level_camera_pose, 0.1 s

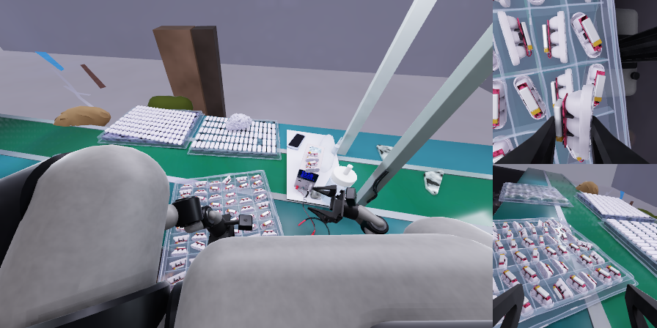R 240 512 320, -92 4 40, 39 -18 90, 78. L -51 595 195, 36 91 -19, 0 -20 -98, 26. Base. Camera 704, 0 72 69, 100 0 0
R560628330408504540539482590078 L487649299536591481500480402026 B500500500

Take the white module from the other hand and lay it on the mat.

R554627328407508536531466589078 L494644306554580474504467406014
